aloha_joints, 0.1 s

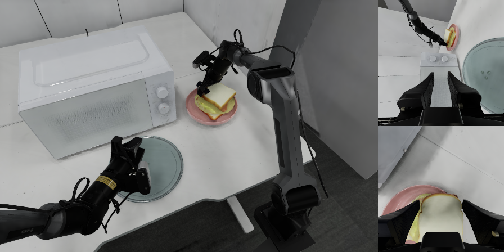R joints -10 134 -111 14 50 -46, 551 -354 68, 36 14 -92, 49 -87 6, 99. L joints -53 97 -28 -9 -52 86, 281 -5 190, 71 -68 -21, -24 5 -97, 30. Camera -112 21 727, 58 -26 -77, -40 -92 0
[-0.925, 1.695, -0.490, -0.155, -0.909, 1.508, 0.30, -0.168, 2.347, -1.943, 0.237, 0.873, -0.809, 0.99]

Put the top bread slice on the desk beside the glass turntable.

[-0.925, 1.695, -0.490, -0.155, -0.909, 1.508, 0.30, -0.172, 2.363, -1.952, 0.244, 0.876, -0.800, 1.00]
